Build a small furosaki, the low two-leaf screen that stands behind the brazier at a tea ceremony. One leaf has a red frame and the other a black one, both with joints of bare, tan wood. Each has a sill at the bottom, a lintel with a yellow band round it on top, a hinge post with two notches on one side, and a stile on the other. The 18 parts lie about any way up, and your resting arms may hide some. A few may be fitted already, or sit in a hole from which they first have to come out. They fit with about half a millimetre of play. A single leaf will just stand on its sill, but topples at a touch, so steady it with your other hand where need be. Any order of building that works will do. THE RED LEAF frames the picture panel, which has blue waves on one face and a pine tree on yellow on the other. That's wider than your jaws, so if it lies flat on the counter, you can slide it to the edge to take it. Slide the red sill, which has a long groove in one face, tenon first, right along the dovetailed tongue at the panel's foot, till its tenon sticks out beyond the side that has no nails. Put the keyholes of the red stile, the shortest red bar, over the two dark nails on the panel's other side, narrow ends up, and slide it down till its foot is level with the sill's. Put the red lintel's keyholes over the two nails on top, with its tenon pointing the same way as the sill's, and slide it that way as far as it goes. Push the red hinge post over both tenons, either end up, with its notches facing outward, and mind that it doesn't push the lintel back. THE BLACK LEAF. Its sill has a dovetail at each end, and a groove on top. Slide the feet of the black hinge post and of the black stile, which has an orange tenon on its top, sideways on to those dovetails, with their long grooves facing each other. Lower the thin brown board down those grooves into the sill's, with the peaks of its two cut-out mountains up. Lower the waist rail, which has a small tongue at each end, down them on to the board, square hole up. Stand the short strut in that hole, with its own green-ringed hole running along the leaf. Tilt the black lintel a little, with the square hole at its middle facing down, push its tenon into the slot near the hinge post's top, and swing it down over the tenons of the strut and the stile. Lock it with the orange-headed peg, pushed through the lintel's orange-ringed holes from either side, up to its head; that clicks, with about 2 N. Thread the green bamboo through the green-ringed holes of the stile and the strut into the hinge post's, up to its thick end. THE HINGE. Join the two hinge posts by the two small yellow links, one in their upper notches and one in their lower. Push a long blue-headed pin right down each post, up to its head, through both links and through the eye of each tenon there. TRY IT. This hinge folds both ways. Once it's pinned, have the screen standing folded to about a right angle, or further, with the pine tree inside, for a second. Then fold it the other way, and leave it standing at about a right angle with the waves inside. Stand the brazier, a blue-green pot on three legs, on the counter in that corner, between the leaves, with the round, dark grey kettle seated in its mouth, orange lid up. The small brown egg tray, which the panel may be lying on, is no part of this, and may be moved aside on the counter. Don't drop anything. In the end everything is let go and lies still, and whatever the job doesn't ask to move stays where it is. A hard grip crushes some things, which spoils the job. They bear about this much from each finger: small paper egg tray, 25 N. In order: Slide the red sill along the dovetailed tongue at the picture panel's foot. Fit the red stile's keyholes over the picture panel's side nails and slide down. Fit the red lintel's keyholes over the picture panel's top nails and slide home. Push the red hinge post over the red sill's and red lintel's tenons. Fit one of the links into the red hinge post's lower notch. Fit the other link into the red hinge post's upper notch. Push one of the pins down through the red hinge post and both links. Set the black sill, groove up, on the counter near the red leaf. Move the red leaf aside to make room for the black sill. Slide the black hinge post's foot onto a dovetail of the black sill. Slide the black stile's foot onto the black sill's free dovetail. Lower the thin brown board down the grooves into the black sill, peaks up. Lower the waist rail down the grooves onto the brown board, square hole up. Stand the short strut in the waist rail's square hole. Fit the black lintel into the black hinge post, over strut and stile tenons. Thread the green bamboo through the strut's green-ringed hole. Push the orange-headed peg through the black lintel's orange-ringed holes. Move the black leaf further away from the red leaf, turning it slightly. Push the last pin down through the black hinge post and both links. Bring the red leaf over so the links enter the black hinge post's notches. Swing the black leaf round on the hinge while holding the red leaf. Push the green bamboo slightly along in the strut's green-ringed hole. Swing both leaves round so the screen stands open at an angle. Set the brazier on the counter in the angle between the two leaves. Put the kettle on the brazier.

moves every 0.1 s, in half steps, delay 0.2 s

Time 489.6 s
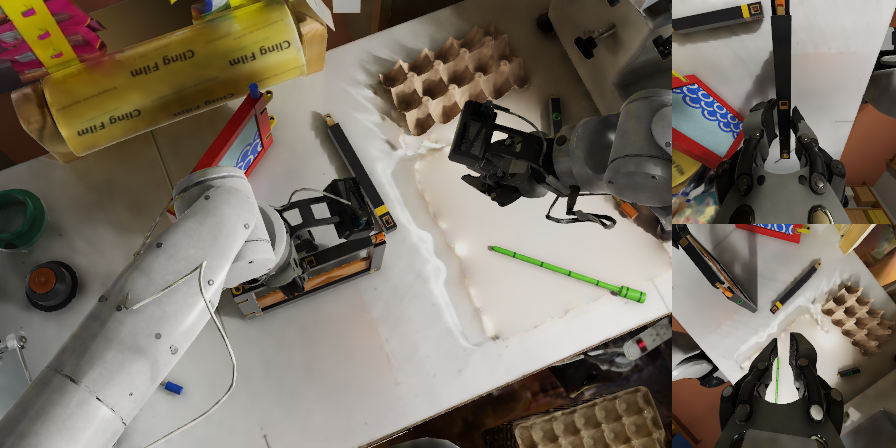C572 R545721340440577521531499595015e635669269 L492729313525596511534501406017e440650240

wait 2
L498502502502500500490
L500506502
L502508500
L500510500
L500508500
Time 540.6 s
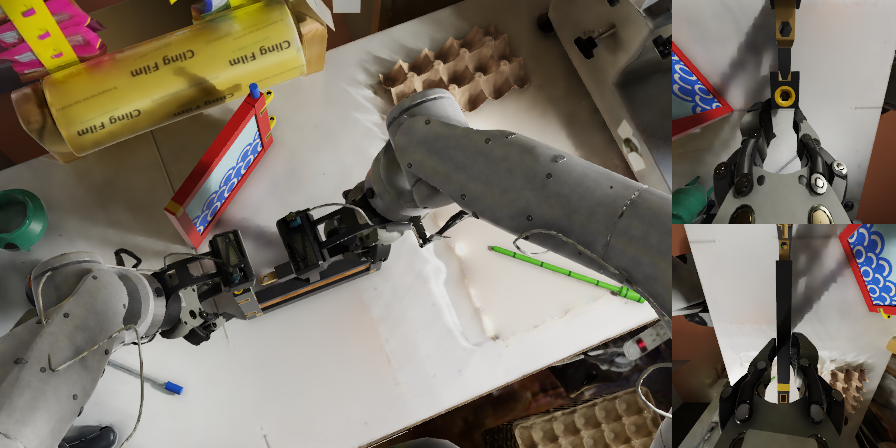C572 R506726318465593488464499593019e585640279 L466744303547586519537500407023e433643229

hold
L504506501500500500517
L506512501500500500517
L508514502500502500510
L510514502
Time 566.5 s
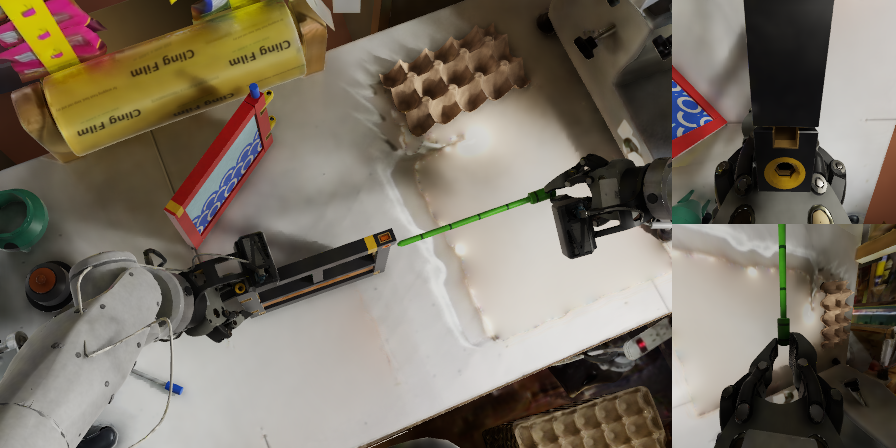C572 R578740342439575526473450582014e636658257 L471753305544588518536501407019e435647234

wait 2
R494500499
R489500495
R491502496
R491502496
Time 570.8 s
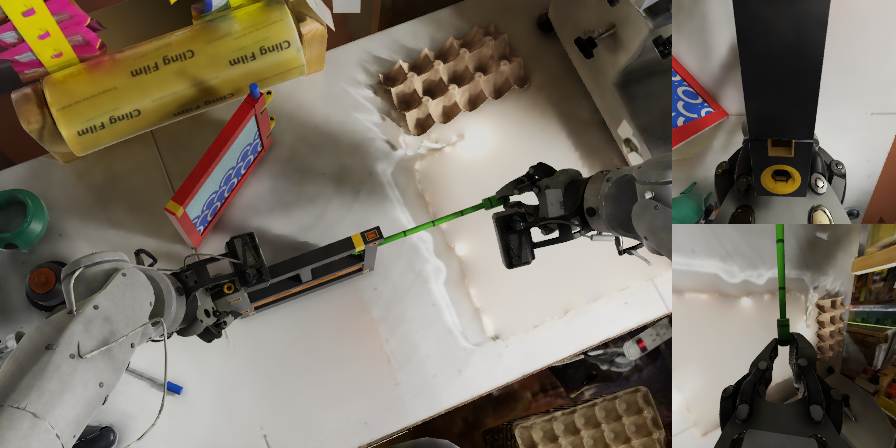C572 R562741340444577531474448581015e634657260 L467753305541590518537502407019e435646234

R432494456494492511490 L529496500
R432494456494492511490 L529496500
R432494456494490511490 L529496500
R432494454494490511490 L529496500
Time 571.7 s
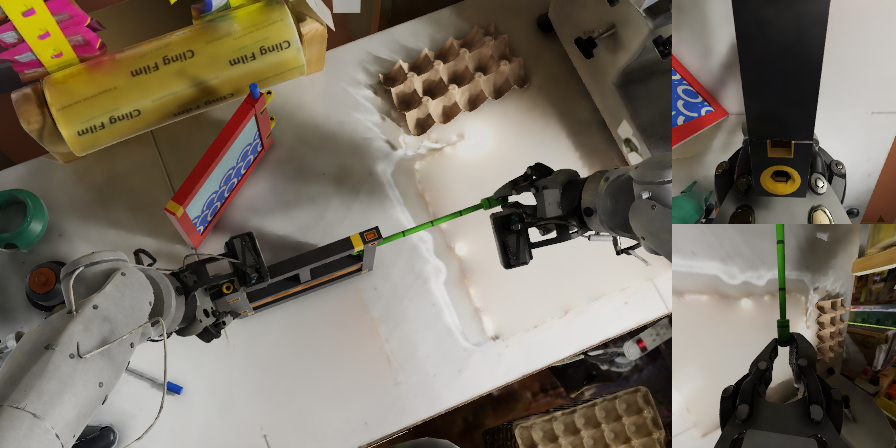C572 R561741340444577531474448582015e633657260 L467753305540590518537502407019e435646233

R438494456494490511490 L533496499499502494490
R440494458494490511490 L533498499500502492490
R440494458494490511490 L533496499500502492490
R440494458494490511490 L533496499502502492490
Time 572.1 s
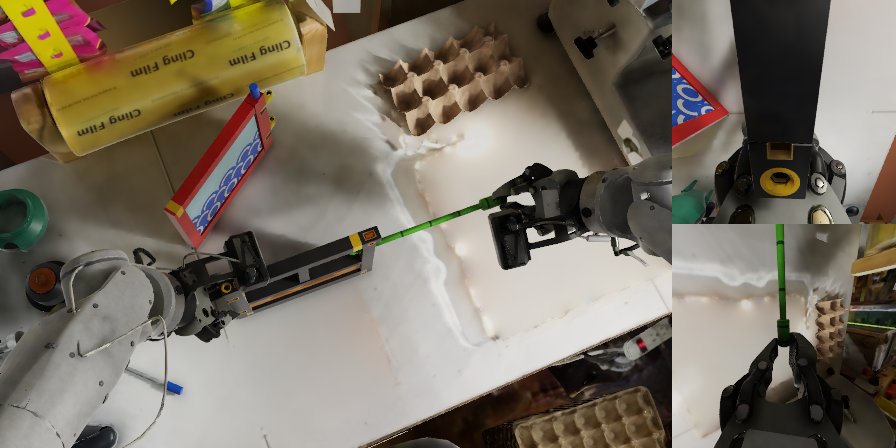C572 R561741339444577531474448582015e633656260 L467753305539590518537502407019e435646234

R442494458494490511490 L533498499502502492490
R442494458494492511490 L533496499500502492490
R442494458494492511490 L533496501500502492490
R444494457494490511490e505510503 L533498501500502492490
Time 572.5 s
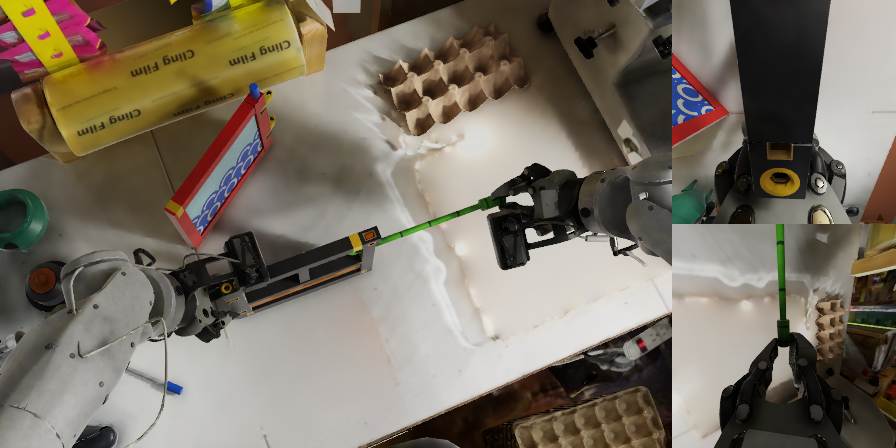C572 R560741339444577531474448582015e633656261 L467753305539590518537502407019e435646233

R444494459494490511490e505510503 L533496499500502492490
R444492459494490511490 L535496499500502492490
R445492459494490511490 L535496499500502492490
R445492461495490511490 L535496499500502492490
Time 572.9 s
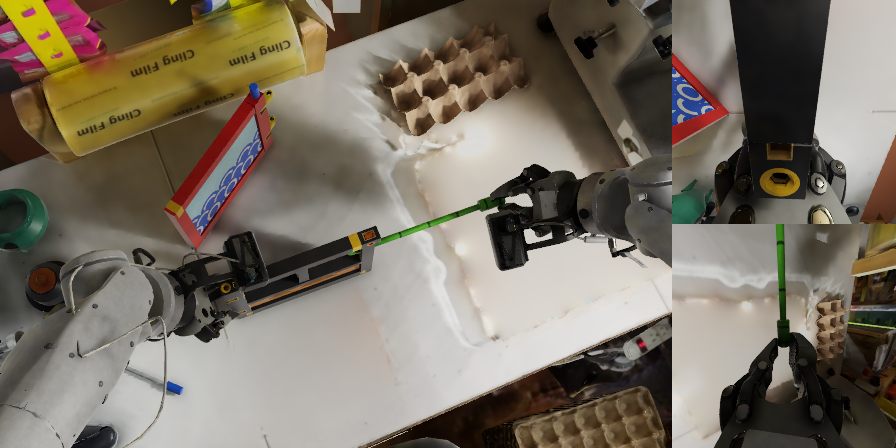C572 R560741339444577531475448582015e633657261 L466753305539590518537502407019e435646234

R445492461495490511490 L535496499500502492490
R445492459494490511490 L535498499500502492490
R445492459494490511490 L535496499500502492490
R445492459494490511490 L535496499500502492490
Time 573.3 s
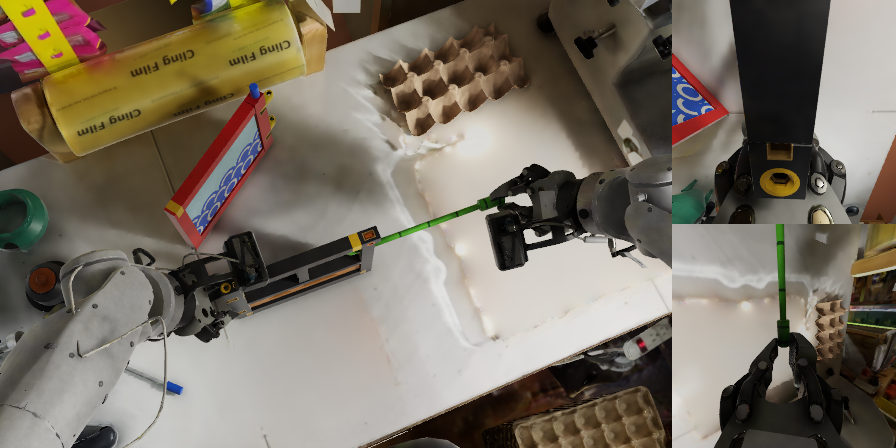C572 R560741339444576532474448581015e633657260 L466753305539590518537502407019e435646234

R447494460494490511490 L535496499500502492490
R447494460494490511490 L535496499500502492490
R447494460494490511490 L535496499500502492490
R447494460494490511490 L535496499500502492490
R449494460494490511490 L535498499500502492490
R449494460494492511490 L535496499500502492490
R449492460494492511490 L535496499500502492490
R451492461494490511490 L535496499500502492490
R451494461494490511490 L535496499500502492490
R451494461494490511490 L535496499500502492490
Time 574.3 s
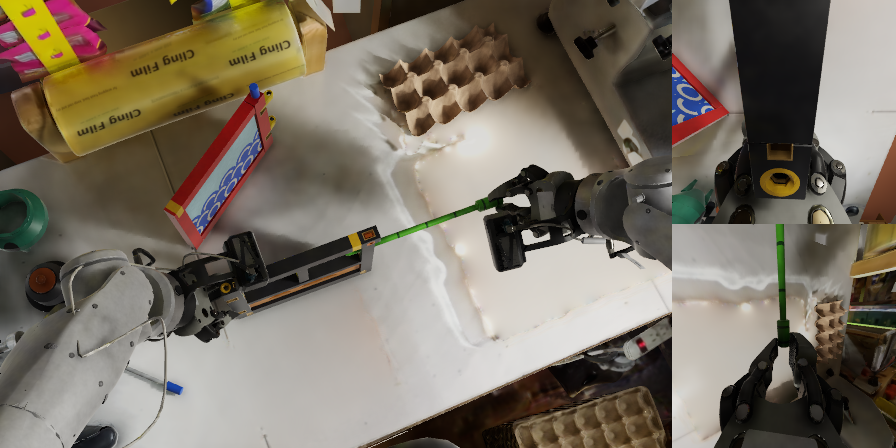C572 R559741339444576532475448581015e633657261 L466753305539590518537502407019e435646234

R453494463494490511490 L535496499500502492490
R453494463494490511490 L535496499500502492490
R453492463494490511490 L535496499500502492490
R453492463494490511490 L535496499502502492490
R453492463494490511490 L535496499502502492490
R500500500500500500490 L535496499500502492490
L533496501500502492490
R504500499 L533498501500504492490
R501500496 L527496500499504494490
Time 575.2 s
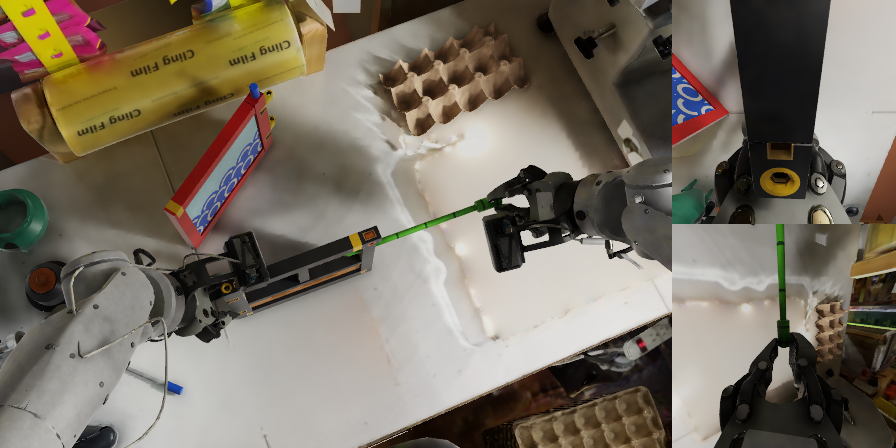C572 R559741339444576532475447581015e633657261 L467753305540590518537502407019e435646234

R497498495 L525496499
R493498494 L521496498
R493498494 L518496500
R493498494 L518496500
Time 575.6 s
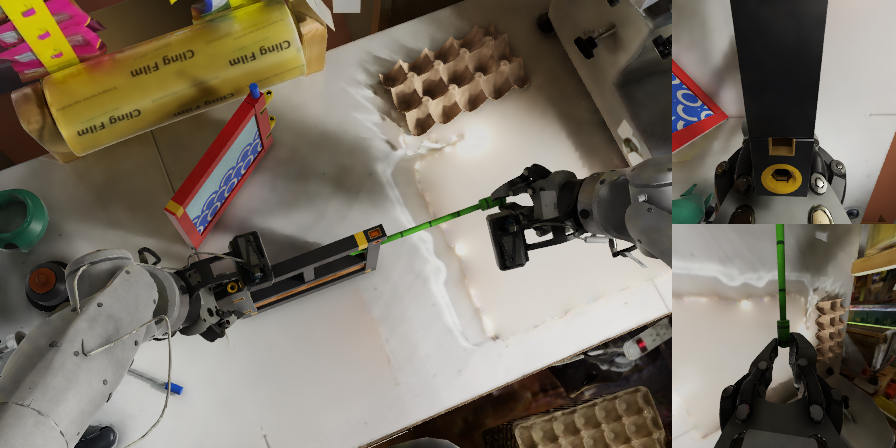C572 R560741339444577532474448581015e633656261 L469753305541590517537501407019e435646234

R493498494 L518496500
R493496496496498501490 L518496500
R495496497494496499490 L518496500
R494494499 L518496500
R494496499496498499490 L516498500
R494496499 L516498500
R494496499 L516496501
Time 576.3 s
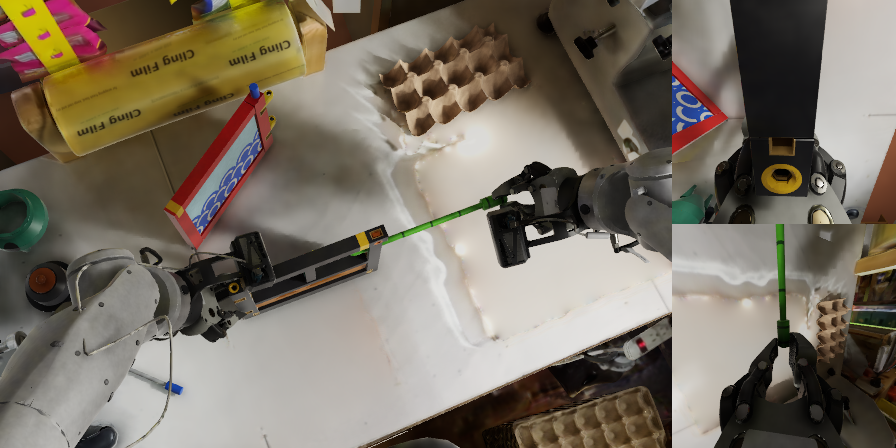C572 R561741340445578529473450582015e632656261 L469753305541590517536501407019e435646234

R495496497 L516496501
R495496497 L514496501
R495498497 L515498499
R495498497 L514498501
R495498497 L514496501
R495498497 L514496501
R495498497 L514496501
R495498497 L512496501
R495498497 L512496501
R494498499 L512496501
R494498499 L512496501
R494498499 L512496501
R497498497 L512496501
R497498497 L512496501
R497498497 L512498501
L512498501
L512496501
L512496501
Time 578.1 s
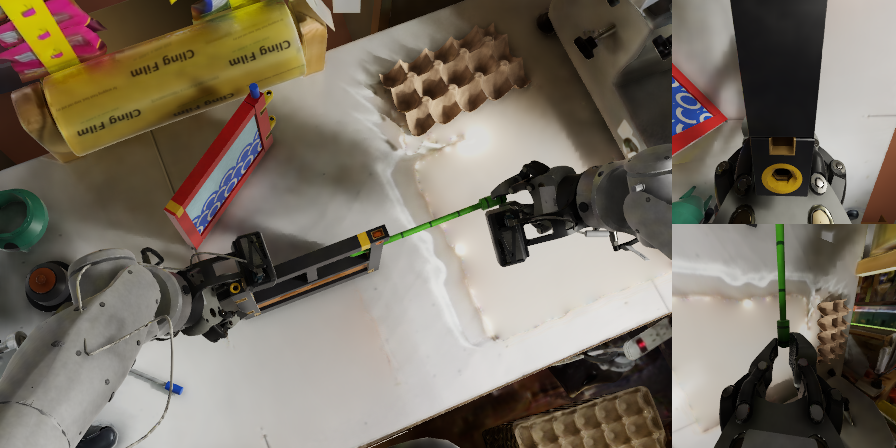C572 R560740339445579529472451583015e632655262 L470753305542589517536501407019e436646234

L512496501
L510498500
L510498500
R494500499 L510498500
R489498495 L510498500
R487498495 L510498500
R483498492 L510498500
R481498492 L510496500
R481498492 L510496500
R487498493 L510498500
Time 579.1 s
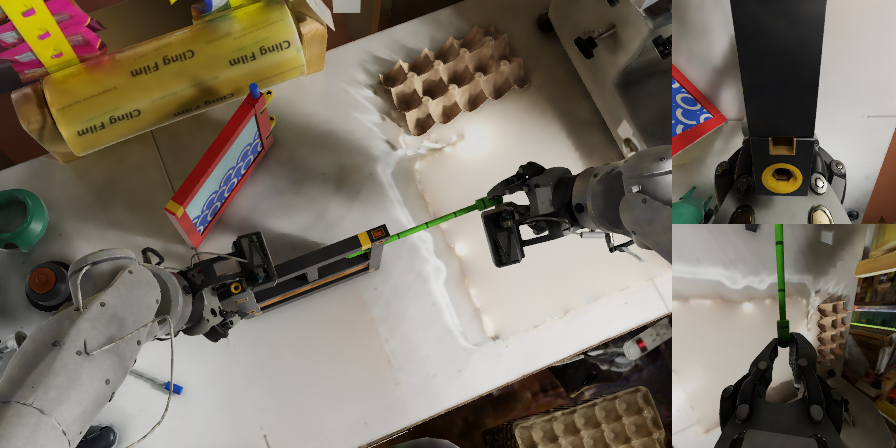C572 R559740339446579529473451583015e631655262 L470753305542589517536501407019e436646234

R493498496 L510498500
L510496500
L508498500
L506498499
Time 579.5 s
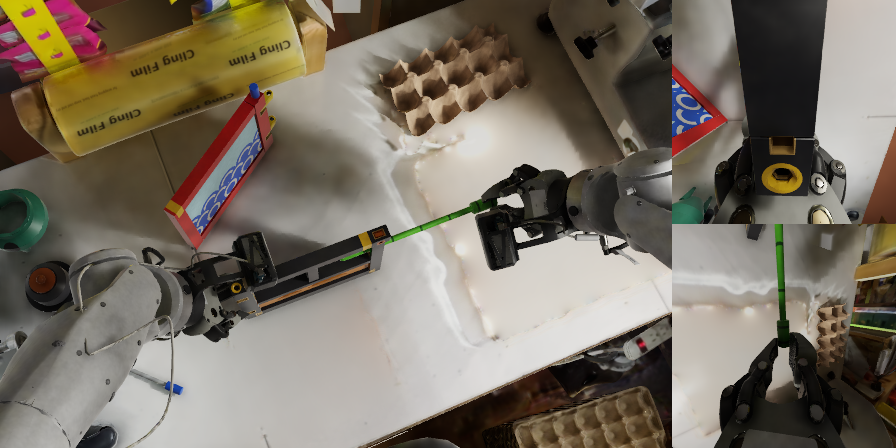C572 R557740338445579528473451583015e631655262 L470753305542589517536501407019e436646234

L506498499
L506498499
L506498501
L504498501
L504498501
L504498501
L504498501
L504498501
L504498501
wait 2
R494500499
R491500496500498500490
R489500495
R487500493
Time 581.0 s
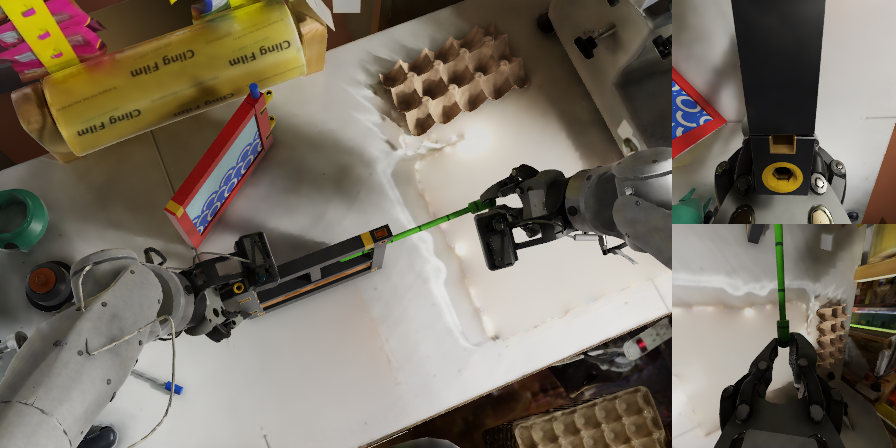C572 R556740338445579528472451583015e631655263 L471753305542589517536501407019e436646234

R487500493500498498490
R489500495
R495500497
R502502500
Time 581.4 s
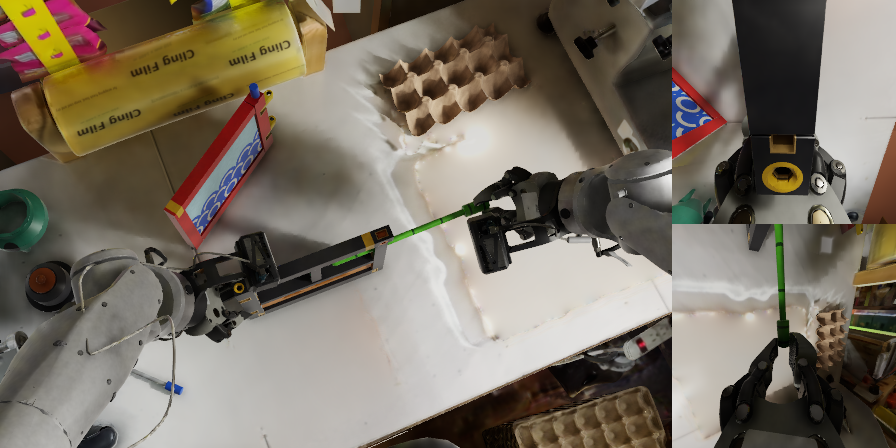C572 R554740337445579527471451582015e630654263 L471753305543589517536500407019e436646234

R503502503
R505502503
R507502504 L494504499
R507502504 L494504499
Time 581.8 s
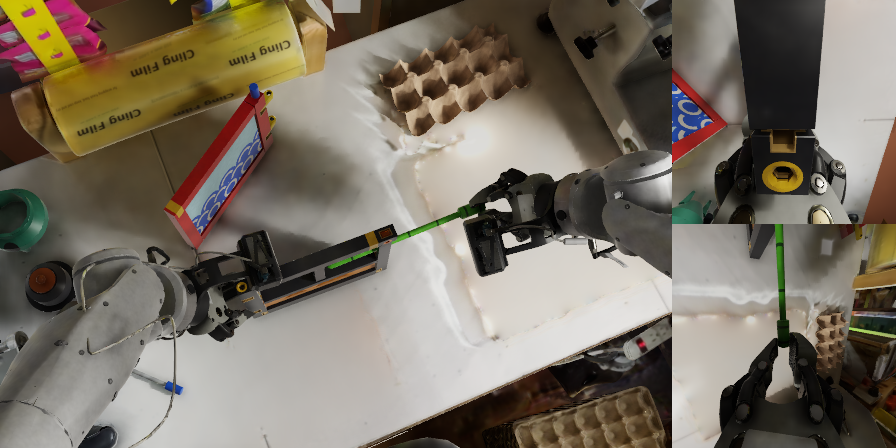C572 R553740336444579527471451582015e630654263 L472753305544588517536500407019e436646234

R505502503 L494502499
R505500503 L494502499
R503500503 L494502499
R503500503 L494502499
R503502503 L496502499
L496502499
L496502499
L496502499
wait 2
R500500498
R497502495
R497500495
R497498495
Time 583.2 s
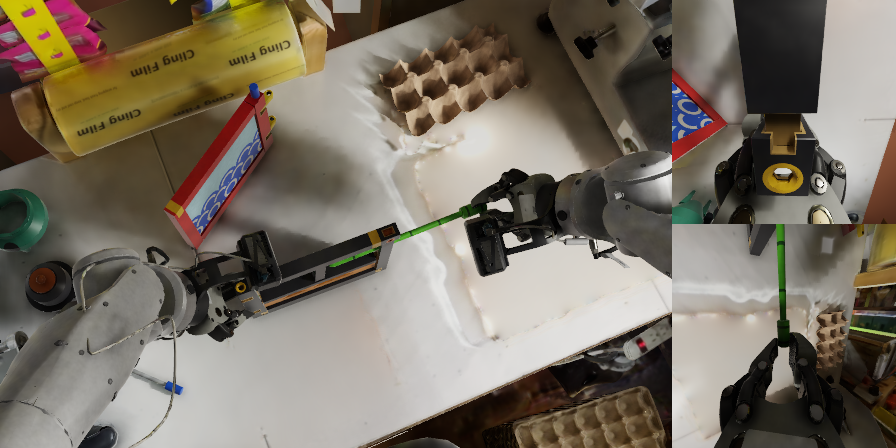C572 R553740336445579527471451582015e630654263 L472753305543589517536500407019e436646234

R498498498
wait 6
R495502493
R492502490
R492502490
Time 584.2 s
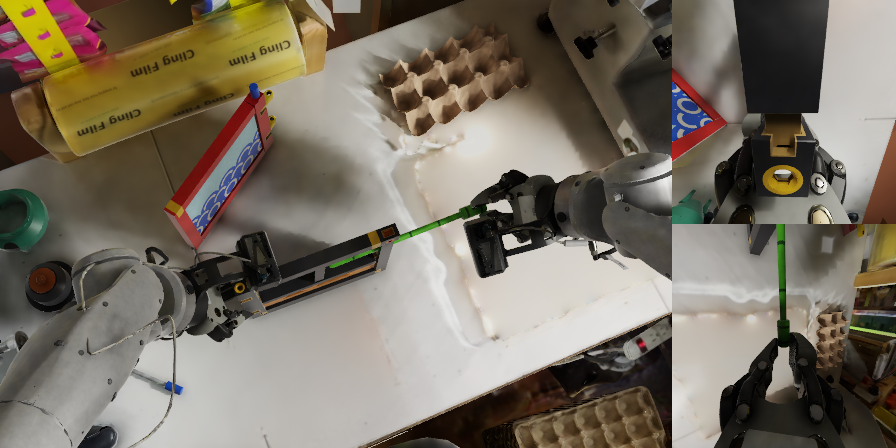C572 R553740336445579528471451582015e630654263 L471753305543589517536500407019e436646234

R487500493
R485500493 L504498501
R483500492
R488502491 L504498501
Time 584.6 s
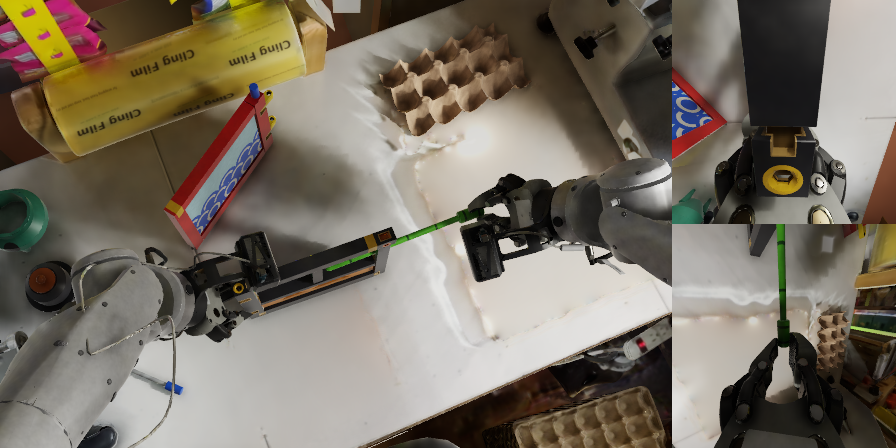C572 R552740335446579528471451582015e630654263 L471753305543589517536500407019e436646234

R490502490 L504498501
R492502490 L506498501
R492502490 L506498501
R492502490 L504498501
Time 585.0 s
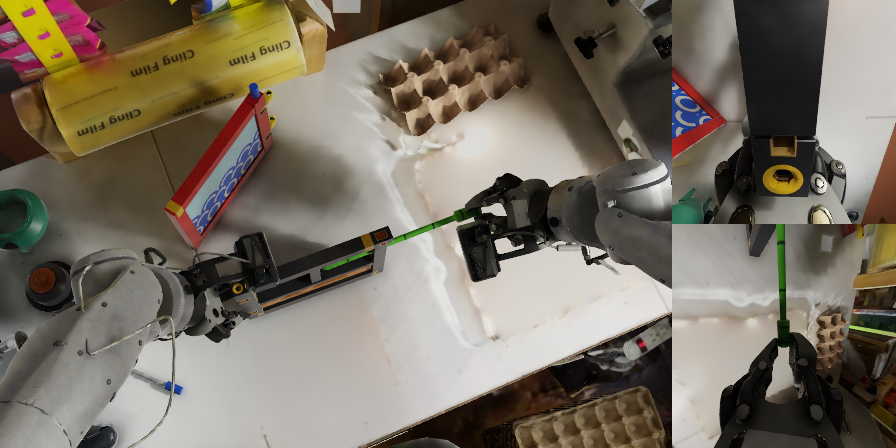C572 R551740335446579529471451582015e629653263 L471753304542589517536500407019e436646234

R492502490 L504498501
R493502492 L504498501
R493502492 L504498501
R492502492 L504498501
R492502492 L504498501
R492502492 L504498501
R492500492 L504498501
R493500492 L504498501
R494500489 L504498501
R495500487498502502490 L504498501
R492500488
R492500490
R492500492
R492500492
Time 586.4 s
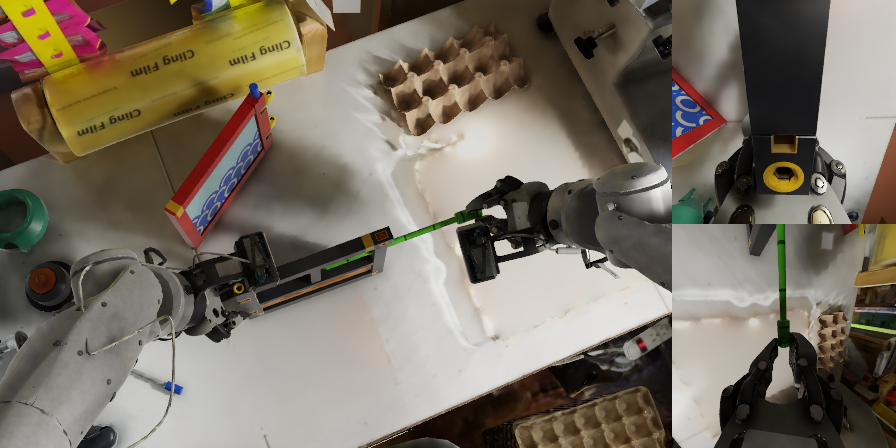C572 R552740334447579529472451583015e630653262 L471753305542589517536500407019e436646234

R492500492
R492500492
R492500492
R492500492
R492500492
R492500492
R492500492
R492500492
R492500492
R492500492505498505490
R492500492513498507490
R492500492514498509490
R493500492514498509490
R495500495516500510490
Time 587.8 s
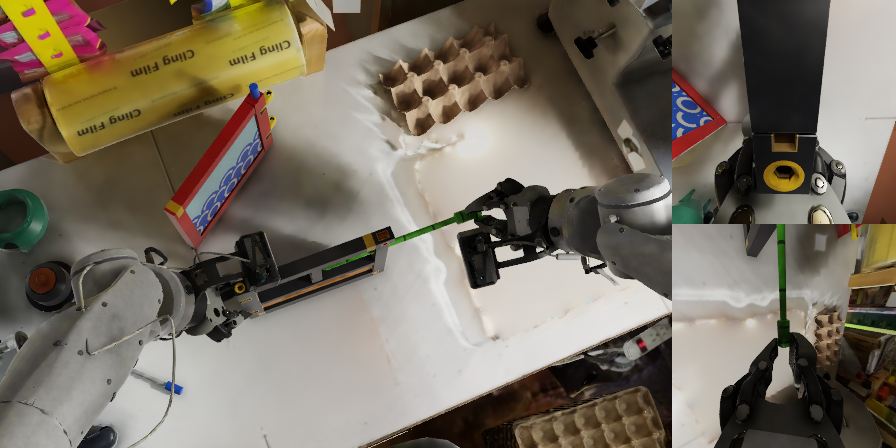C572 R551740334445576534473445579015e631654261 L471753305543589517536500407019e436646234

R495500495517500508490 L494504499
R497498497517500508490 L492504498
R498500498517500508490 L494504499
R498500498507500504490 L494502499
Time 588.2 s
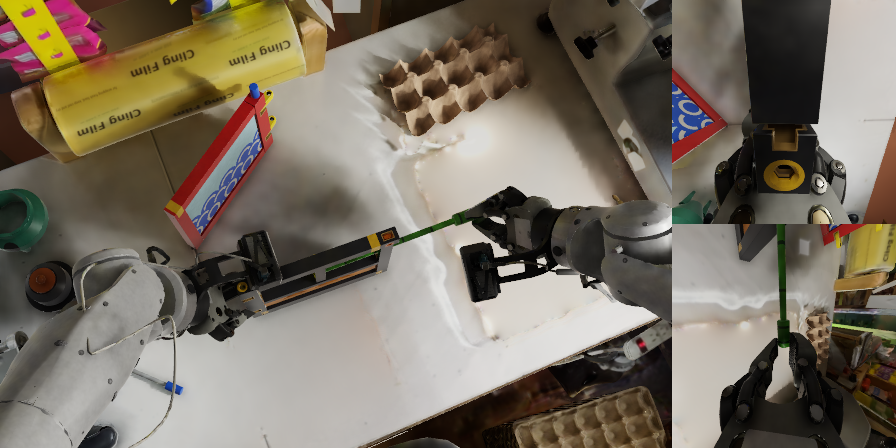C572 R551740334441568543476434571015e634657258 L472753305544588517536500407019e436646234

L494502499
L496502499
hold
hold
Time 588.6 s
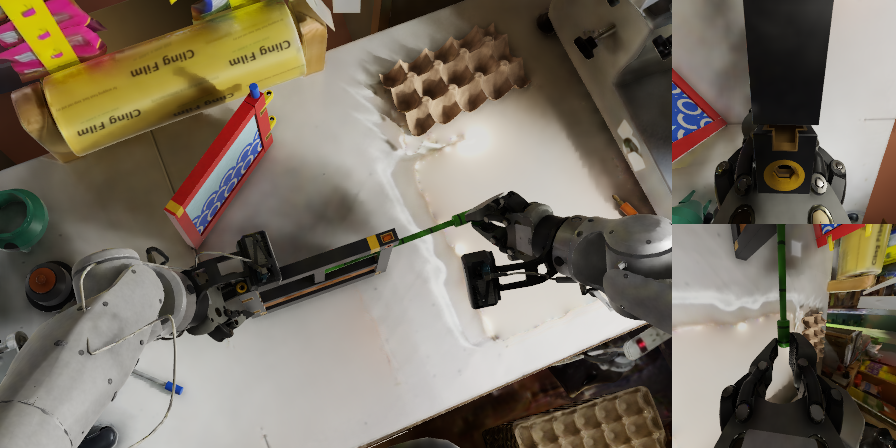C572 R551740334439565546478430568015e636658257 L472753305543589517536500407019e436646234

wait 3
R500498498502502500490
R501496494502506498490
R494498490
R487498493
R485500495
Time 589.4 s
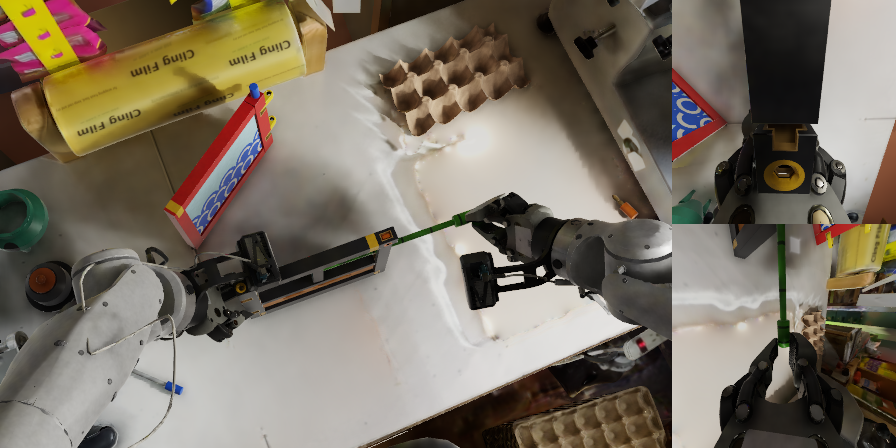C572 R551740333441564548479430568015e636657256 L471753305543589517536500407019e436646234

R485500493
R484500490
R483500492
R489500495
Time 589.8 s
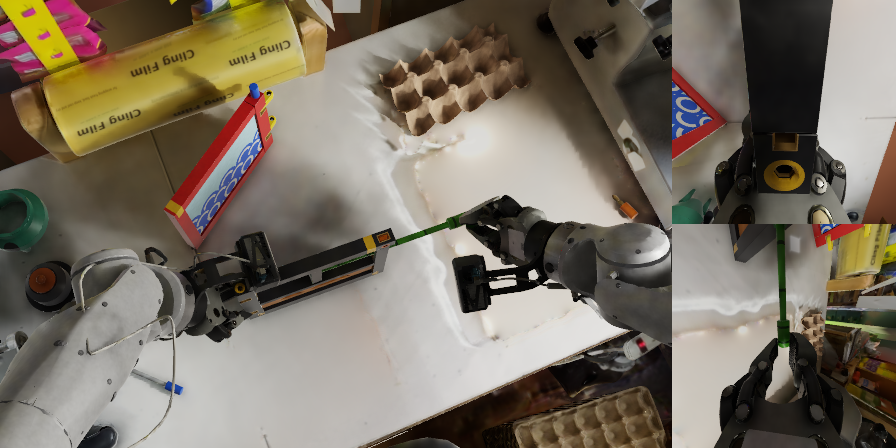C572 R548740332441565549479430568015e635657257 L471753305543589517536500407019e436646234

R495500497
hold
hold
hold
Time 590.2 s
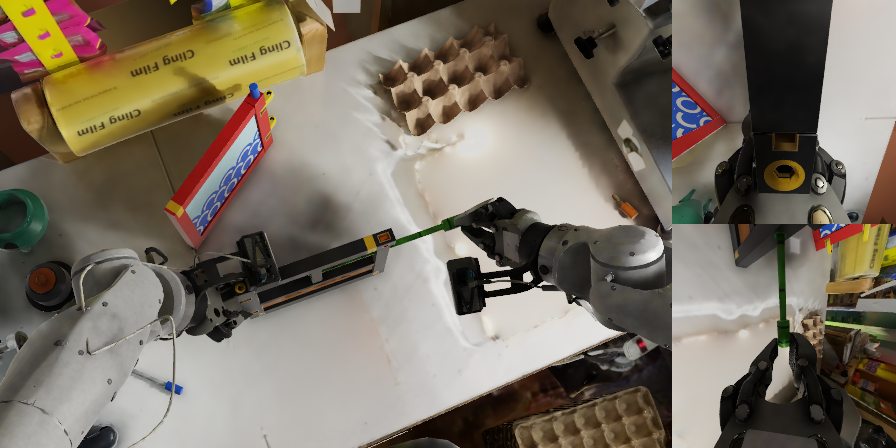C572 R547740332441565549479430568015e635658258 L471753305543589517536500407019e436646234

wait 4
R493502496
R485502495
R481500492
R481500492
R483500492
R485502493
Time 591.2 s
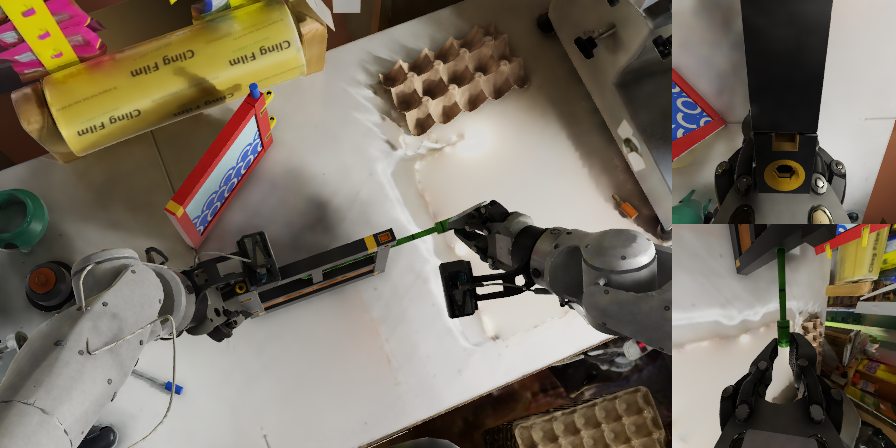C572 R544740331441564549479430568015e635659259 L471753305543589517536500407019e436646234

R487500495
R487500495
R487500495
R489502495
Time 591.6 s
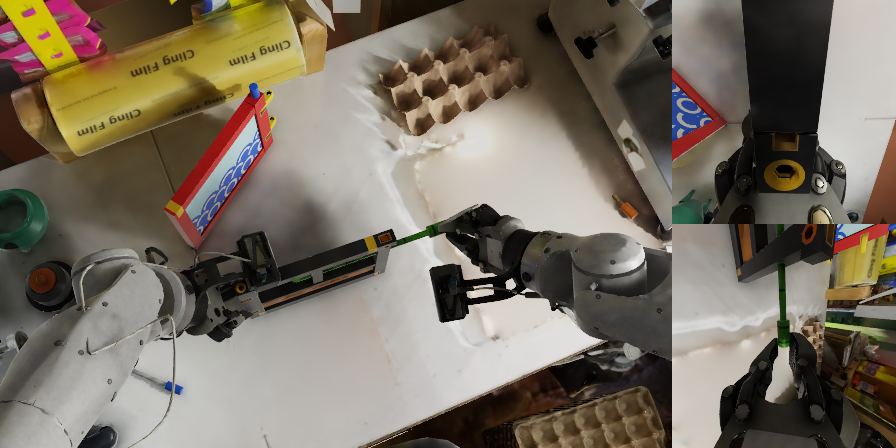C572 R541740329441564549479430568015e635660261 L471753305543589517536500407019e436646234

R495502497
hold
hold
hold
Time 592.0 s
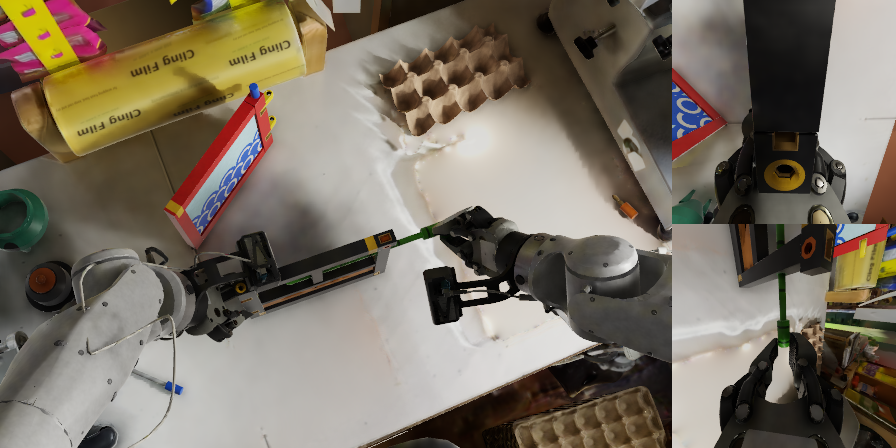C572 R539740329441564549479430568015e634660262 L471753305543589517536500407019e436646234

R492500498
R483500494
R477500491
R477500491
R479500491
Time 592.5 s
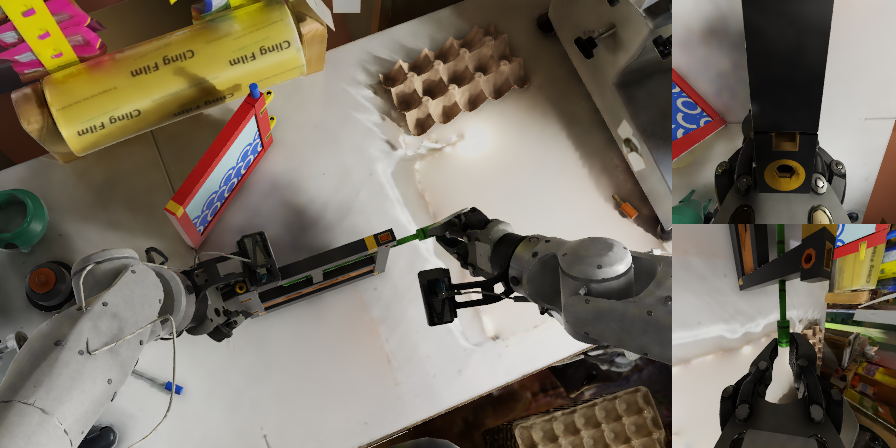C572 R538740328441565549479430568015e634660263 L471753305543589517536500407019e436646234

R483500492
R487500495
R487500495
R487500495
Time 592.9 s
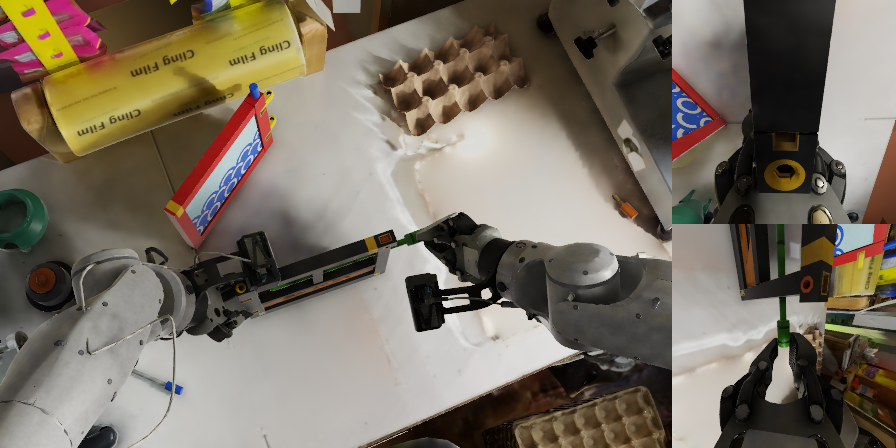C572 R534740327441564549479430568015e633661266 L471753305543589517536500407019e436646234

R487500495
R490500498
hold
hold
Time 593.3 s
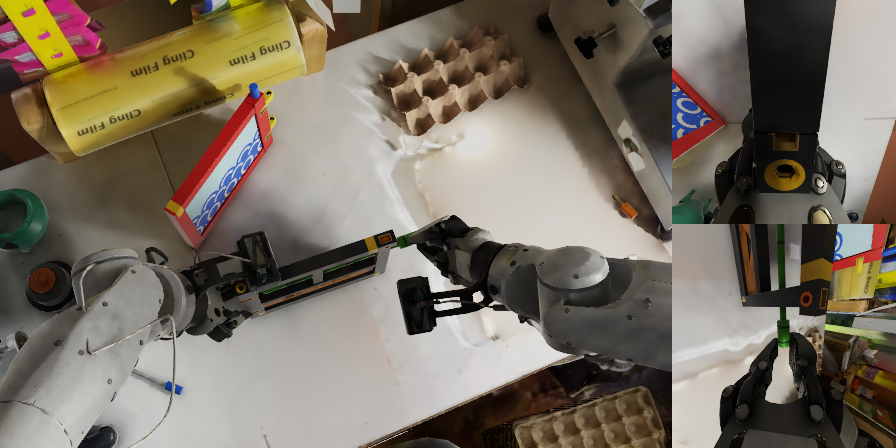C572 R531740326441564549479430568015e631661268 L471753305543589517536500407019e436646234

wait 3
R500500500
R495500497
R491500496
R487500493
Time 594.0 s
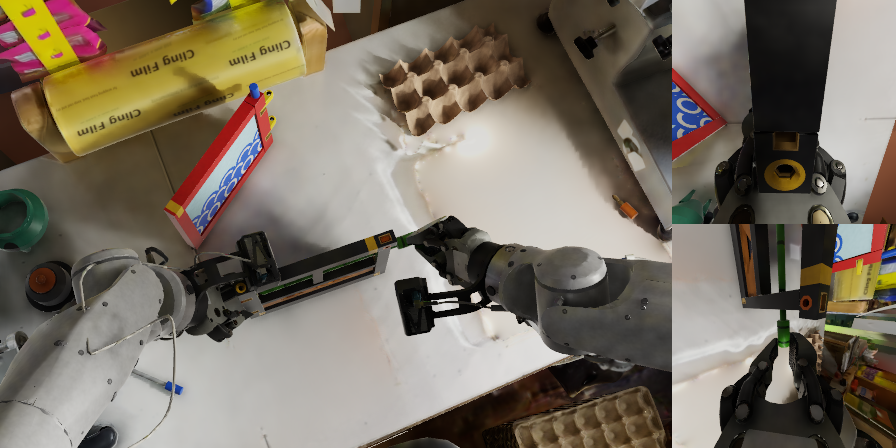C572 R531740326441564549479430568015e631660268 L471753305543589517536500407019e436646234

R487500493
R487500495
R487500493
R489500494
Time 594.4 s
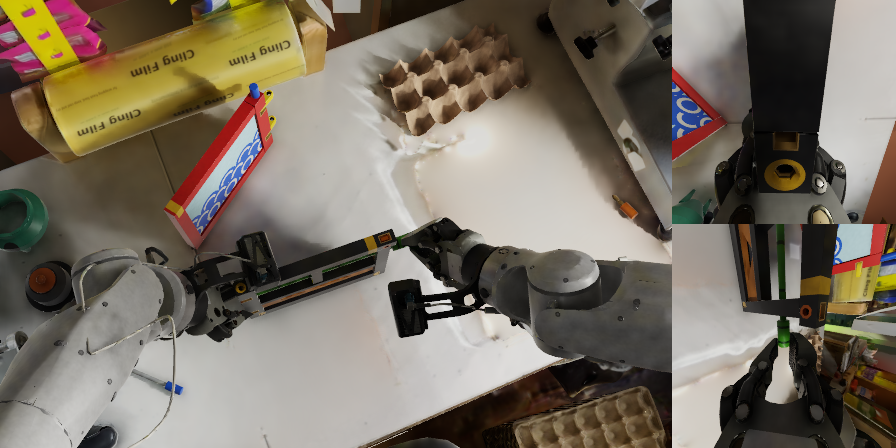C572 R529740325442565549479429568015e629660270 L471753305543589517536500407019e436646234

R492500492 L504498499
R493500492 L506498499
R493500492 L506498499
R495500493 L506498499
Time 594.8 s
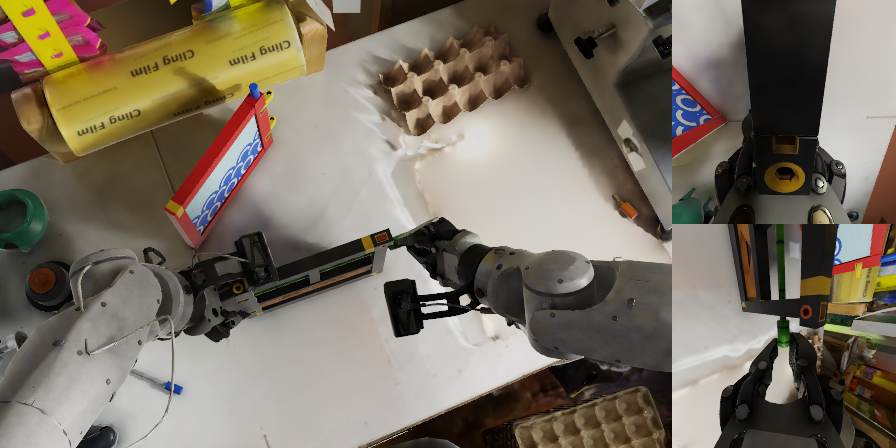C572 R528740325442565550479429568015e628659271 L470753305542589517536501407019e436646234

R495500493 L506498499
R495500493 L506498499
R495500493 L506498501
R495500493 L506498501
R495500493 L506498501
R495500493 L506498499
R495500493 L506498499
R495500493 L506498501
R496500491503502503490 L506498501
R496500491509502504490 L506498501
R496500491507500504490 L506498499
R496498491502498500490 L506498499
R495500493488498499490 L506498501
R495502493478498499490 L506498501
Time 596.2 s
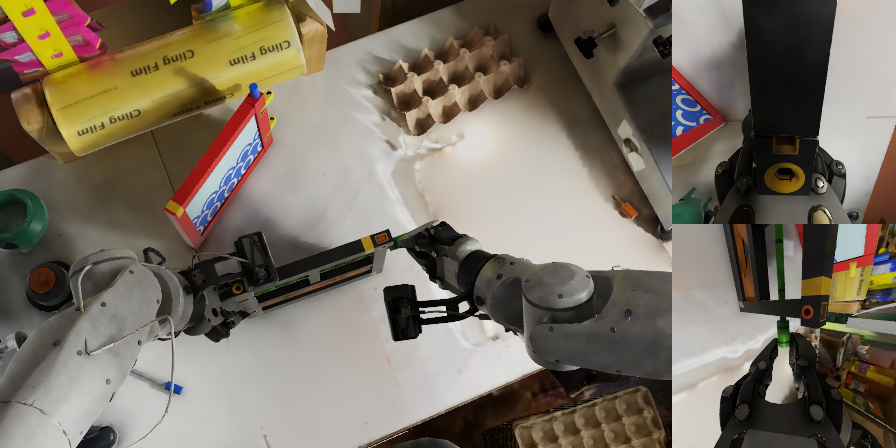C572 R528740325442561554481426564015e628660271 L470753305542589517536501407019e436646234

R493500496492496500490 L506498501
R493498496506496501490 L506498499
R499500496
R499502494
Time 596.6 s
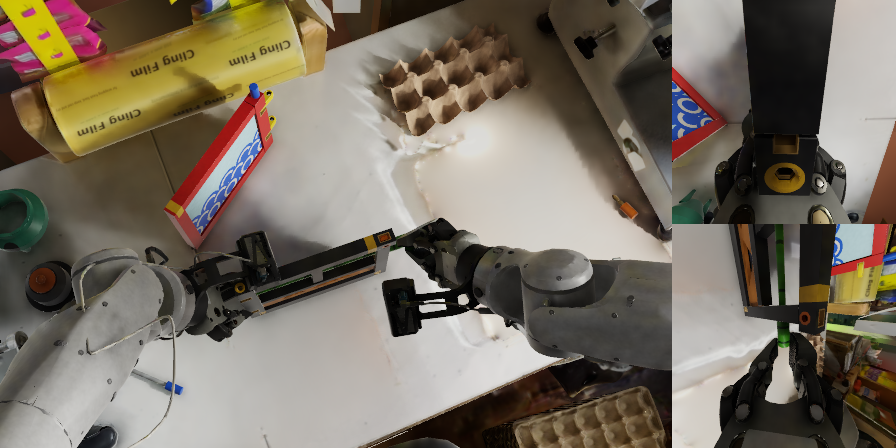C572 R528740325442565549480430569015e628659271 L471753305543589517536501407019e436646234

R499500496
hold
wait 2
R498500498498498500514
R498500500500498500510
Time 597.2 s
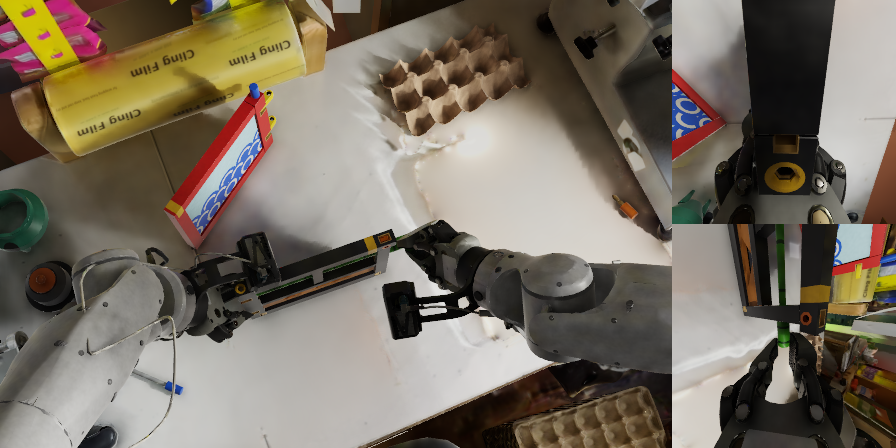C572 R528740324442564550480430568015e628659271 L471753304543589517536500407019e436646234

R498498500500500500507
hold
hold
hold
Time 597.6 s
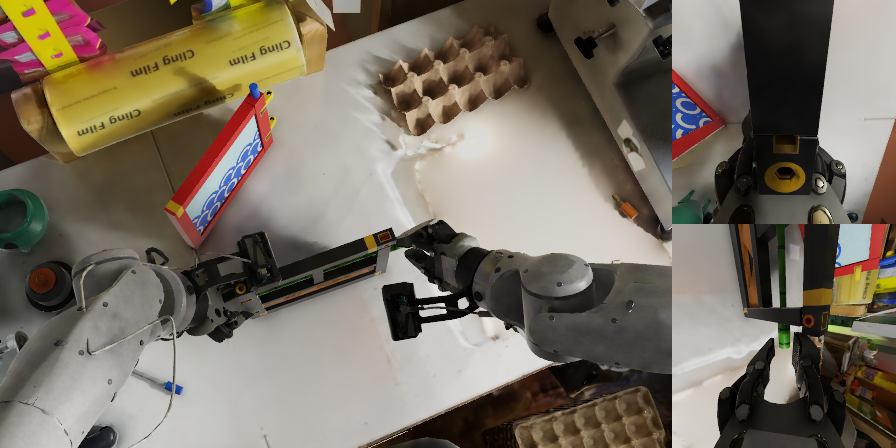C572 R527740324441564549480430568024e629659270 L472753304543589517536500407019e436646234

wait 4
R519482490
R536464477
R548466486499502496533
R556478498498502489533
R563496512498502483522
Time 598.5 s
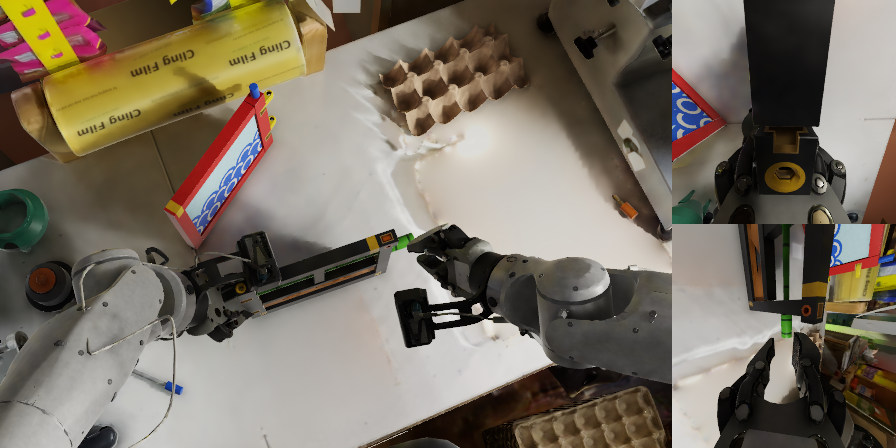C572 R531737321442566548478431569024e632659265 L472753305543589517536500407019e436646234

R565508520495502478505
R566516527495502476500
R566516527495502476500
R567518523493502476500
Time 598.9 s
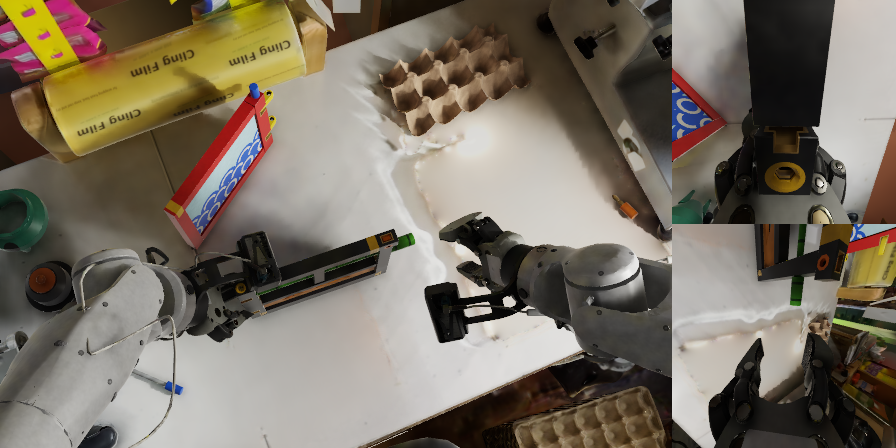C572 R544737323452575545469437572056e634655256 L472753305543589517536500407019e436646234

R567516523495504476500
R567520523493502476500
R569520521493502476500
R569520523493502478500
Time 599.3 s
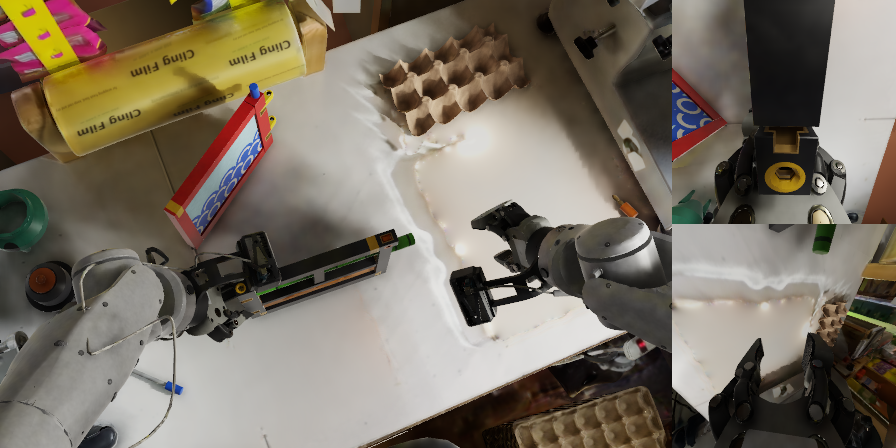C572 R557741327466584542460447574056e631650255 L472753305543589517536500407019e436646234

R567520521493502476500
R567520521493502476500
R567520521493502476500
R565520520493502476500
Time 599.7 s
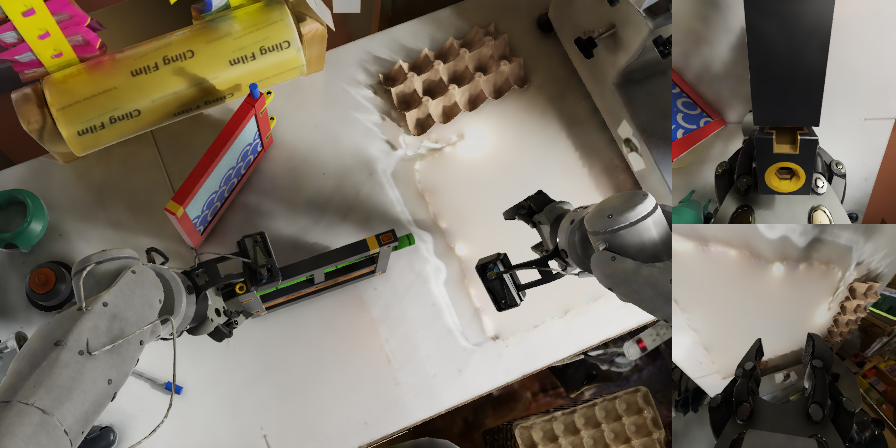C572 R571744331482591538452458577056e628647257 L472753305543589517536500407019e436646234

R566522519493502476500
R565520520493502478500
R565520520491502477500e461482528
R565520520491502476500e452480530
